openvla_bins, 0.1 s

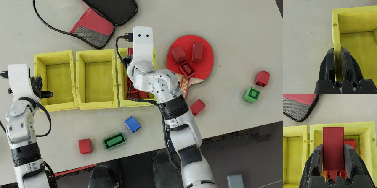R -22 -104 784, -19 -40 90, 98 -1 21, 31. L -314 -47 807, -8 -61 79, 100 -10 2, 11. Camera 838, 0 -26 -96

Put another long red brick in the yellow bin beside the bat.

127 130 134 128 125 130 0 128 128 128 128 128 128 0
